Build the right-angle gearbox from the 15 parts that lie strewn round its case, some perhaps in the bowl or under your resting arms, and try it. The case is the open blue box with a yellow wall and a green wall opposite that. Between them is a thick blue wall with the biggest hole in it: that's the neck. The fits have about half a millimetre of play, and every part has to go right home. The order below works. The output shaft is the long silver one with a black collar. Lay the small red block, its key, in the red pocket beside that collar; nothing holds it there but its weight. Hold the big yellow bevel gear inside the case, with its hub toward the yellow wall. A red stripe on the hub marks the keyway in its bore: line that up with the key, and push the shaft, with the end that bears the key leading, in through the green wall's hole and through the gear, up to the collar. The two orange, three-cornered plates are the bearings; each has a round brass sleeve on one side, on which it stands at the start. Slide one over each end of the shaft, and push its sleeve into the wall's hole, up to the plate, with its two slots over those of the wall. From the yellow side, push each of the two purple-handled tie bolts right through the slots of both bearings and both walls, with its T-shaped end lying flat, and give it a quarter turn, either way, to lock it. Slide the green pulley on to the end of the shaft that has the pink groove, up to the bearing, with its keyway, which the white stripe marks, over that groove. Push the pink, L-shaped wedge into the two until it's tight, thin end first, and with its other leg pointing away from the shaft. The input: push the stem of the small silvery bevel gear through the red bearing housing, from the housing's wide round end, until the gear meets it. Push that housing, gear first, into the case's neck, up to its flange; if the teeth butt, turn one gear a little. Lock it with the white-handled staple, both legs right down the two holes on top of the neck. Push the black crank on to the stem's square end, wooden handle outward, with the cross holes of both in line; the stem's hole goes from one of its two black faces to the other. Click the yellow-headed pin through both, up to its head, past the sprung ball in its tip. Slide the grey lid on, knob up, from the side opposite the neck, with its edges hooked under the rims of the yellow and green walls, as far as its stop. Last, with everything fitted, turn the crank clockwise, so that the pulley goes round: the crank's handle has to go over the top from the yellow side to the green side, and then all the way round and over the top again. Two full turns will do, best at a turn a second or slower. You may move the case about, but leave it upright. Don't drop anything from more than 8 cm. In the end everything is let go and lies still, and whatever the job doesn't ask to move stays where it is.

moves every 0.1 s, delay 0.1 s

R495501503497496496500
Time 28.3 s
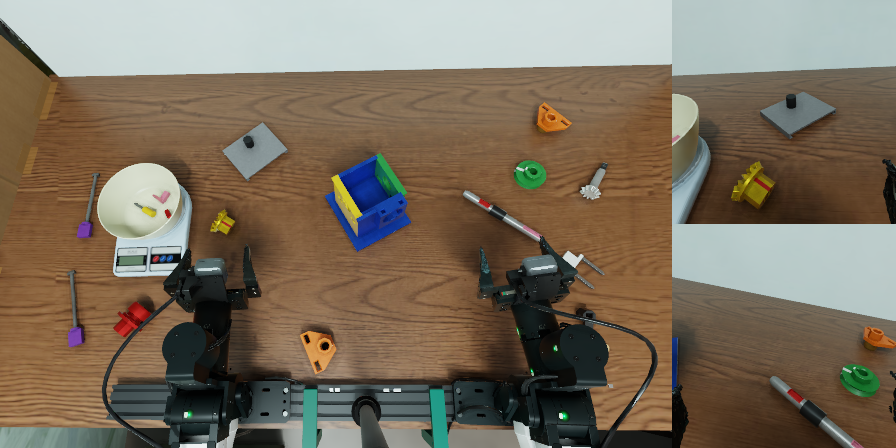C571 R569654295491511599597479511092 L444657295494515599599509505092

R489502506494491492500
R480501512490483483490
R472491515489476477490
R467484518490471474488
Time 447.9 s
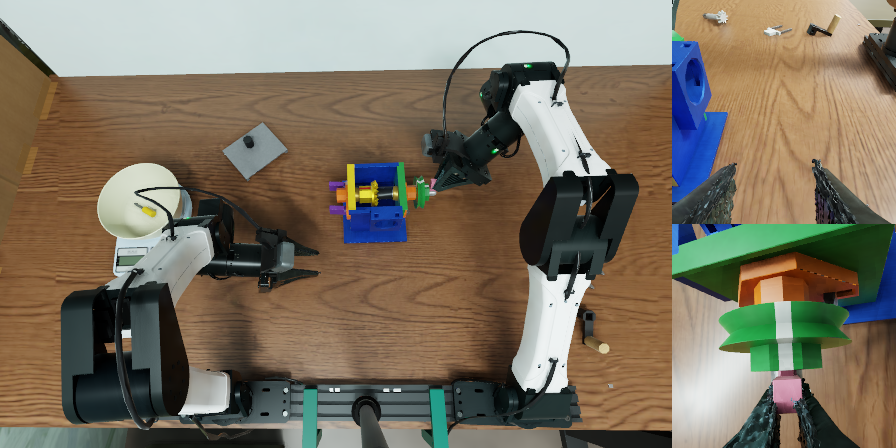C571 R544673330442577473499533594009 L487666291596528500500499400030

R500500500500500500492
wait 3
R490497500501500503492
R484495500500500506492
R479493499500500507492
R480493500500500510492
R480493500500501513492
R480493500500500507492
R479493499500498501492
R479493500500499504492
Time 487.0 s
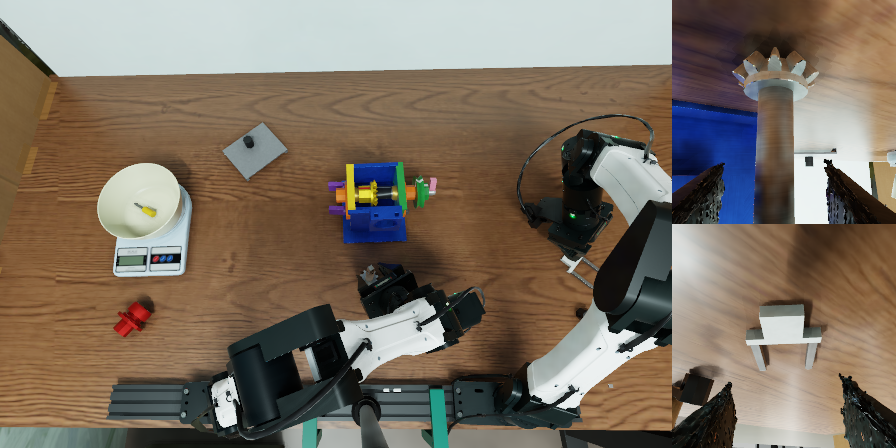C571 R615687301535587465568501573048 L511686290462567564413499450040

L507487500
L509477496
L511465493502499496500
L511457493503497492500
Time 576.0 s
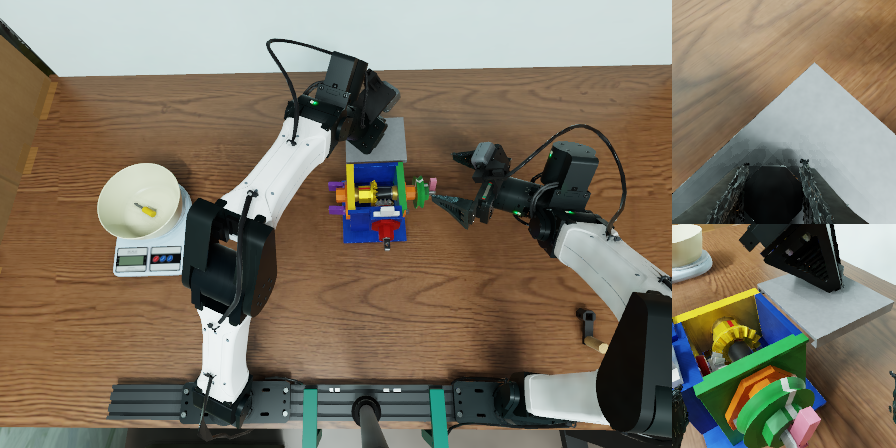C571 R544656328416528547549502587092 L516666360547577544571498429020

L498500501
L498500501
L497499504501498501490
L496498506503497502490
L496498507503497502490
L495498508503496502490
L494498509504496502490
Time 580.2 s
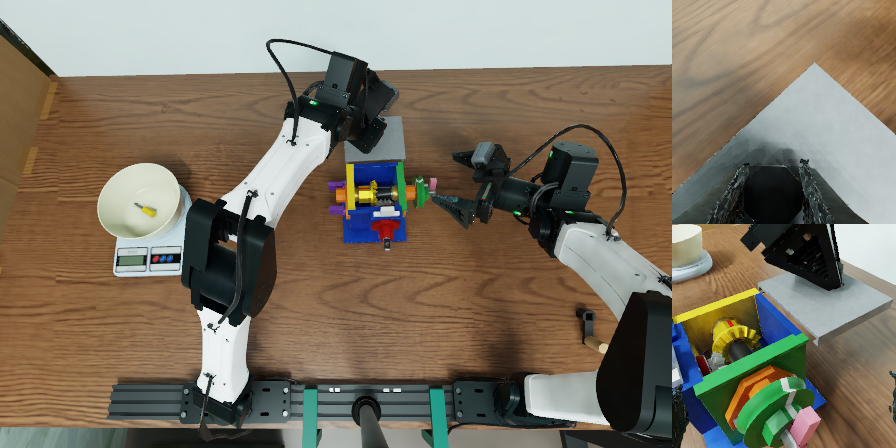C571 R544656328416528547549502587092 L515666361545577545572499430020

L498500502
L498500502
L499500502
hold
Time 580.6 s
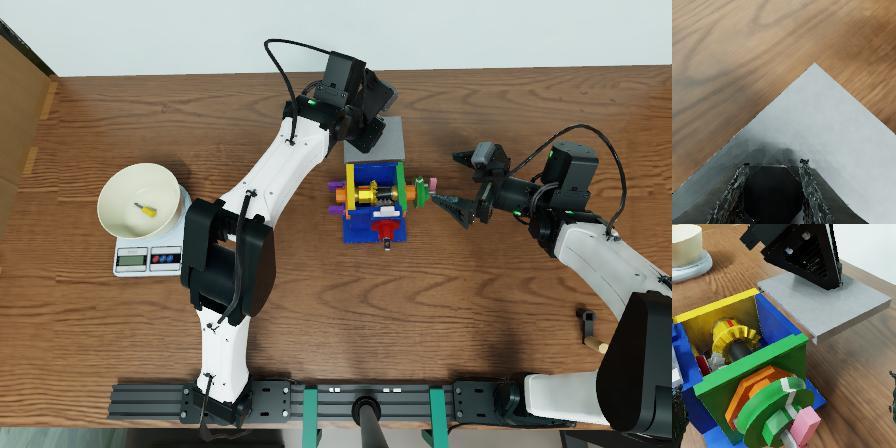C571 R544656328416528547549502587092 L515666361546577545572498430020

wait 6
L501499500
hold
L501500499501501501490
L501500498
L501500498
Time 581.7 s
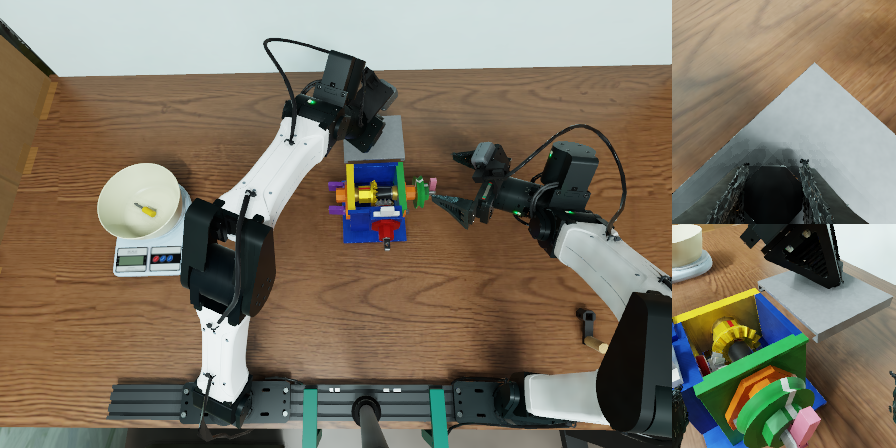C571 R544656328416528547549502587092 L515665361546577545571499430020

L501500498
L501500498
L501500498
L501500498
L501500498
L501500498
L500501498
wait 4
L499501498
hold
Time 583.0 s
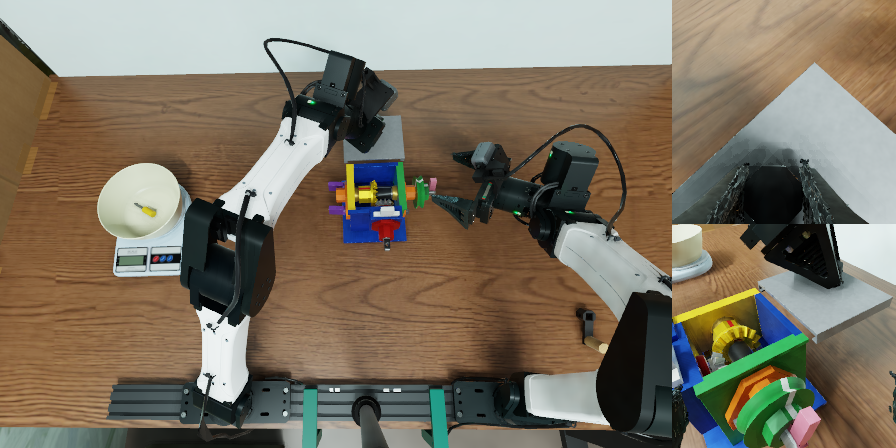C571 R544656328416528547549502587092 L515666361546577545571499430020

hold
hold
hold
hold
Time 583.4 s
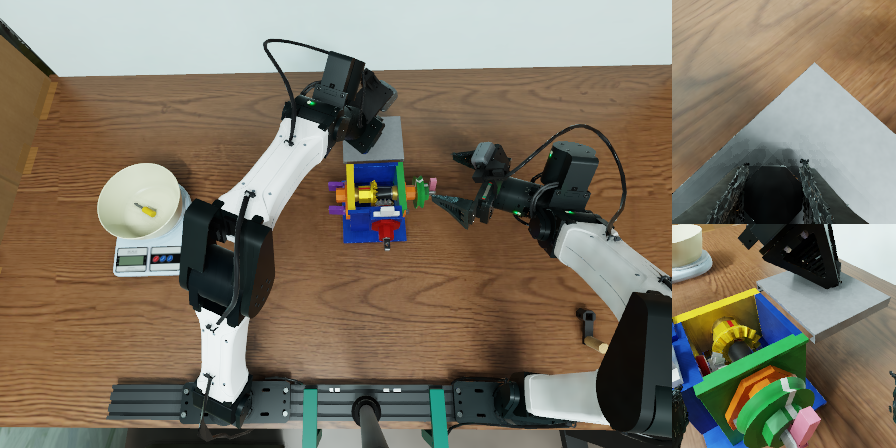C571 R544656328416528547549502587092 L514665361545577545571499430020

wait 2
L501500499
hold
L501500499
L502499498
L502499499
L502499499
L503499499
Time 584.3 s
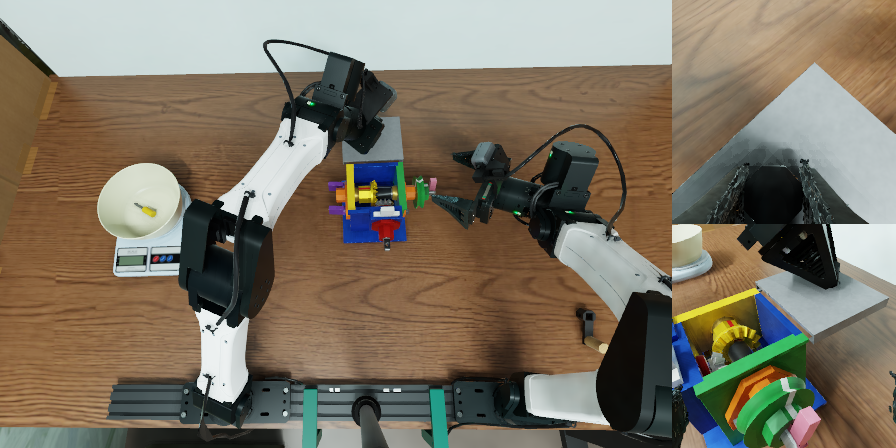C571 R544656328416528547549502587092 L514666360545577545571500430020

L503499499
L503499499
L503499499
L503499499
L503499499
L502499499
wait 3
L501499499500501499490
L502499498
L502500497499501498490
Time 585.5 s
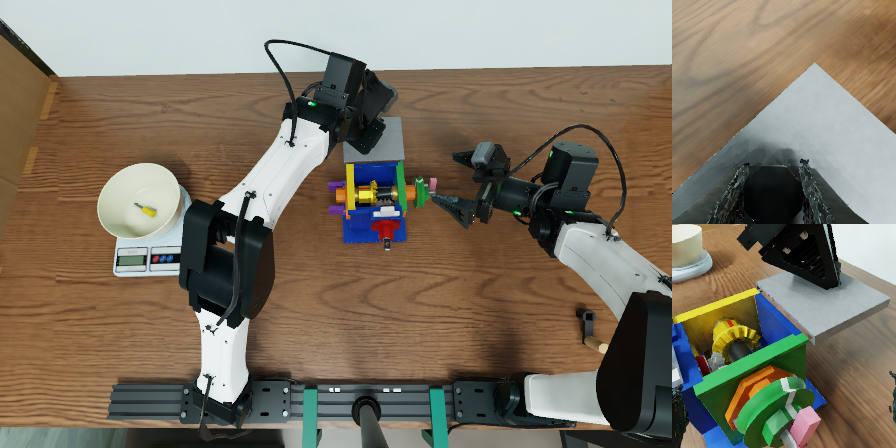C571 R544656328416528547549502587092 L515665360545577545571500430020

L502502496498502498490
L503502495497502498490
L504502494497502498490
L503502495497502498490
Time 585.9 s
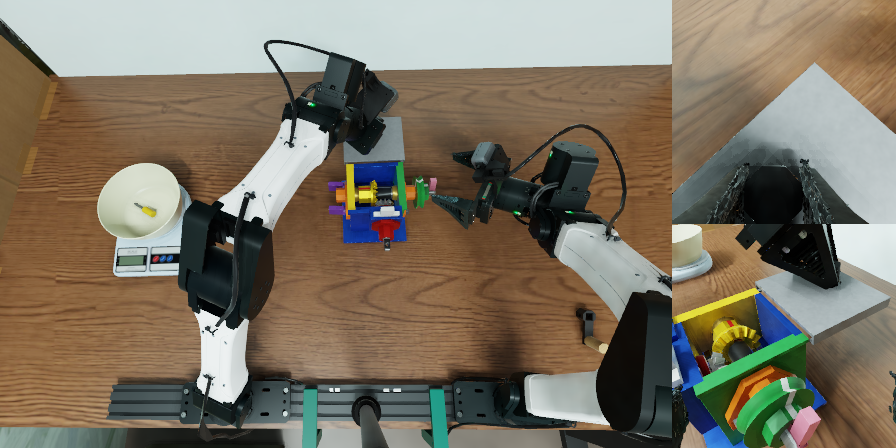C571 R544656328416528547549502587092 L515665360546577545571499430020

L503502495497502498490
L503502495497502498490
L502502496497502498490
L502502496497501499490
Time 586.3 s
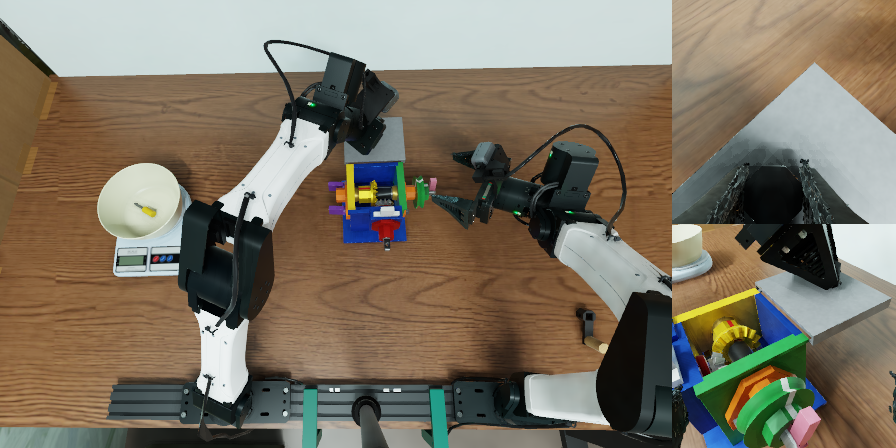C571 R544656328416528547549502587092 L515665360547576545570499429020

L502502496
L502502497
L502501497
L502501497
L502501498
L502501497
L502501497
L502501498
L502501498
L502501498
L502501498
L502501498
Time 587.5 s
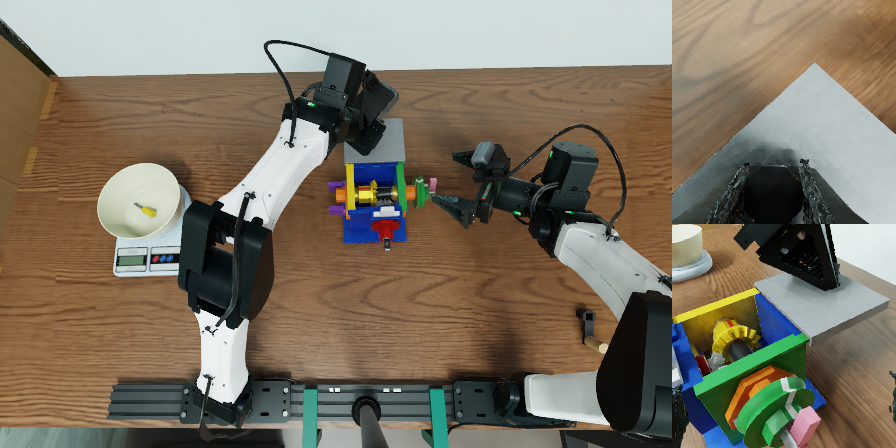C571 R544656328416528547549502587092 L515666359546577544570498429020

L502500499
L502500500
L502499500
hold
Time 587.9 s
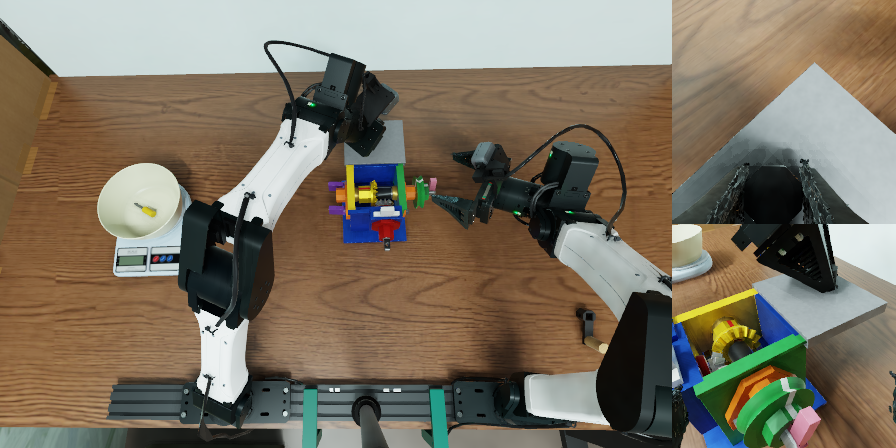C571 R544656328416528547549502587092 L515666359547577543570497429020

hold
L502500499
L501500498
L501500496
L501500494
L501500492
L501500491501500500490
L500499491
L500499490502499500490
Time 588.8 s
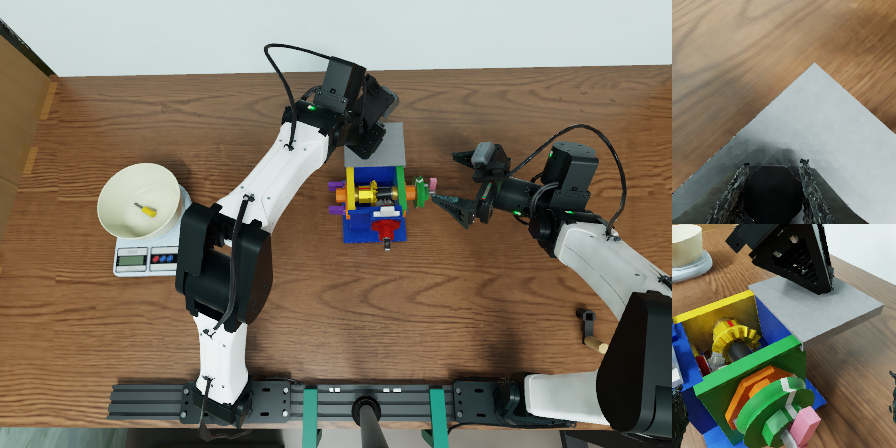C571 R544656328416528547549502587092 L515666357547577543570498429020

L500500488
L500500488501499500490
L500500491
L500500492
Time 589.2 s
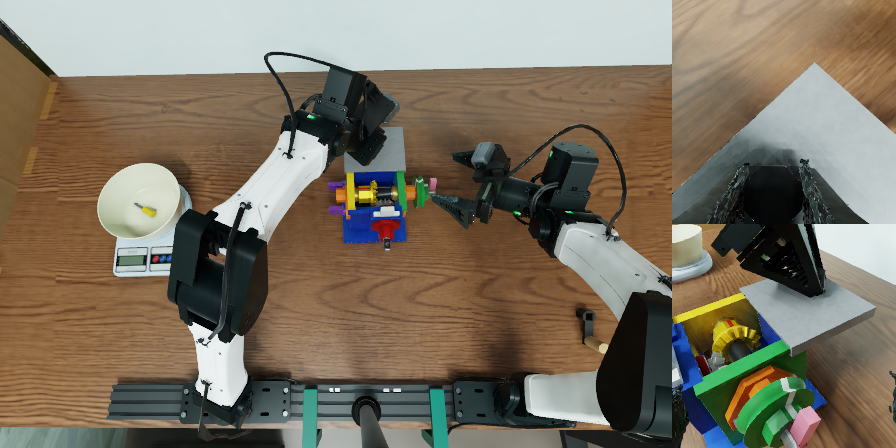C571 R544656328416528547549502587092 L515665354546577544570499429020

L500500492
L500500492
L500500491
L500500491
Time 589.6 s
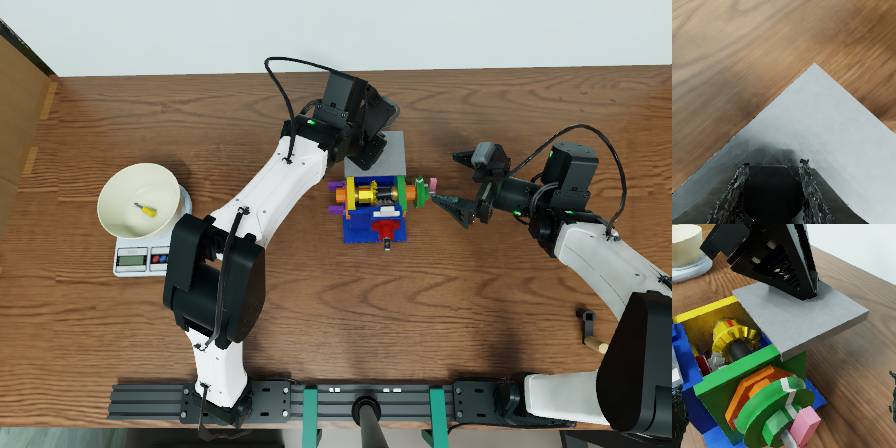C571 R544656328416528547549502587092 L515665352546577544570499429020

L500500491
L500501491
L500501491
L500501491
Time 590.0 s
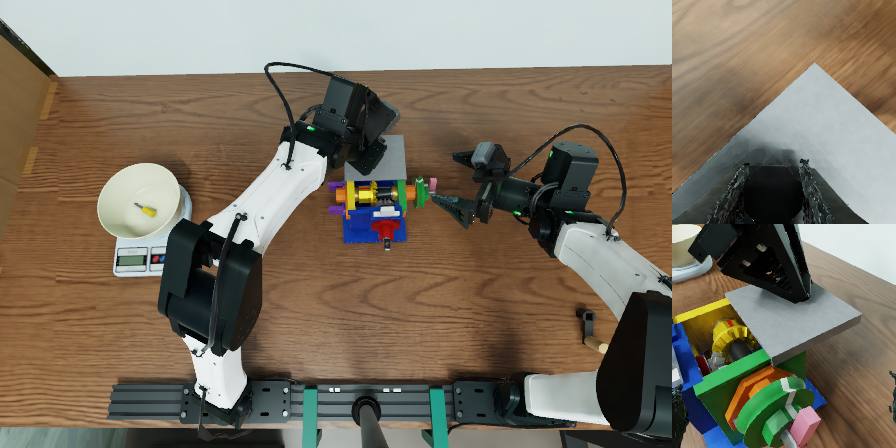C571 R544656328416528547549502587092 L515665349546577545570499429020

L500501490
L500501490
L500501490
L500501490
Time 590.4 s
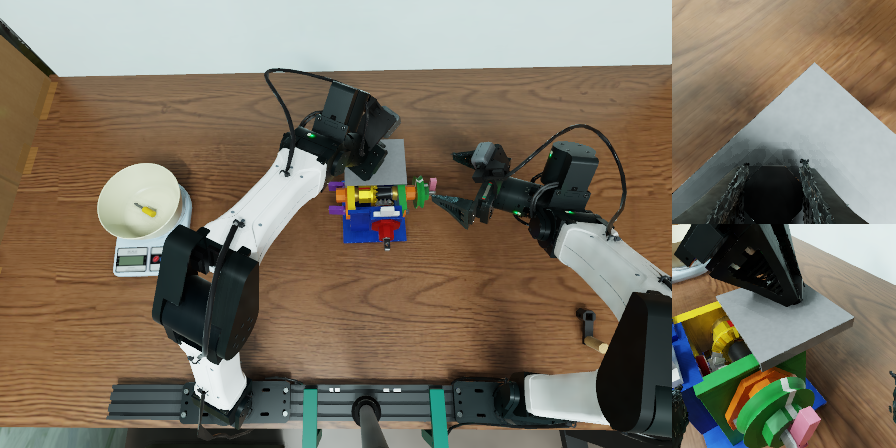C571 R544656328416528547549502587092 L515665346546577545570499429020

L500502490
L500501491
L500502490
L500502489
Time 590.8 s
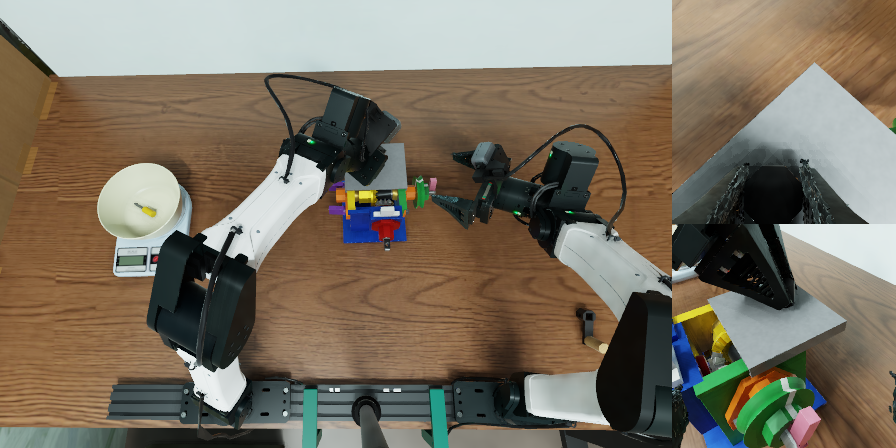C571 R544656328416528547549502587092 L515665344546576545571499429020

L500502490
L500502489
L500502488
L500502490
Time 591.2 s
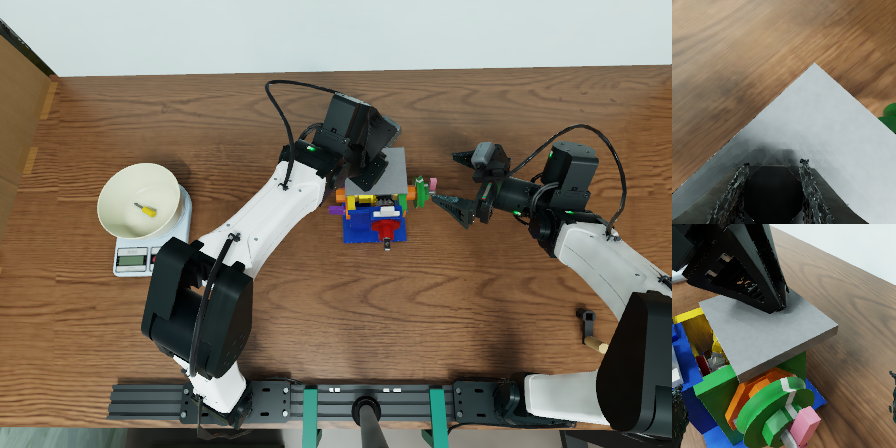C571 R544656328416528547549502587092 L515665341546576545571499429020

L500502490
L501502489
L500502490
L500503490
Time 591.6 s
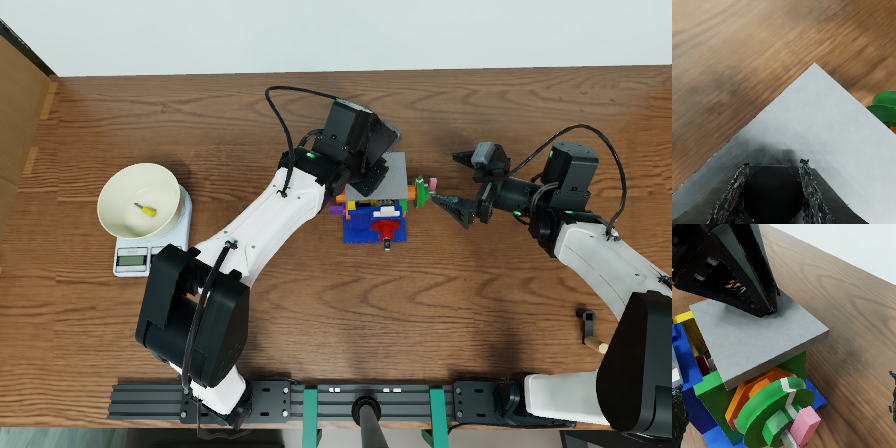C571 R544656328416528547549502587092 L515665339546577545571499429020

L500503489
L500503489
L501503489
L501503488
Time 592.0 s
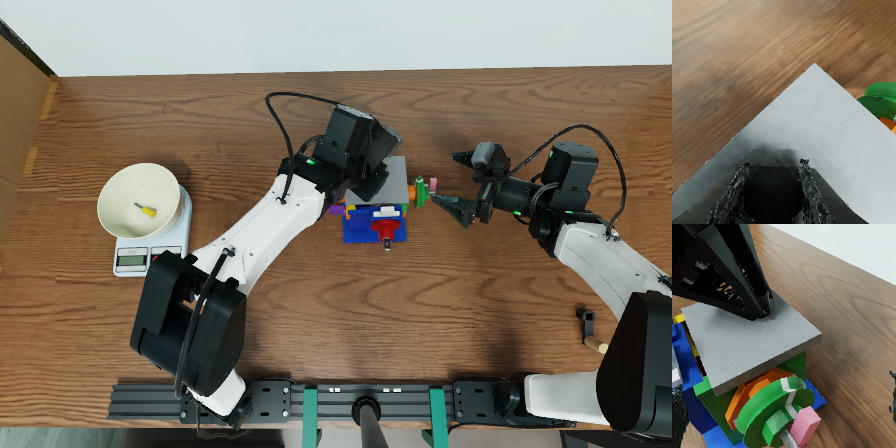C571 R544656328416528547549502587092 L515665336546576546571500429020

L500503489
L500503489
L500503489
L500503490
